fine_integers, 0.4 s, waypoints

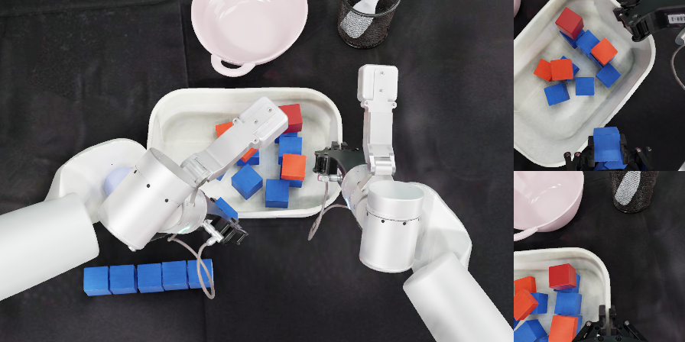R 505 -114 64, 65 8 -76, -4 -99 -14, 4. L 410 50 108, 23 -26 -94, -75 -67 0, 29. Camera 91 22 1110, 35 -2 -94, -6 -100 0
50473,-11379,6408,-28315,1336,-10393,403,40976,4993,10781,26998,-12080,4866,2940

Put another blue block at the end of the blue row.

50481,-11373,6411,-28315,1342,-10393,0,37367,4406,9520,24020,-16435,4302,0
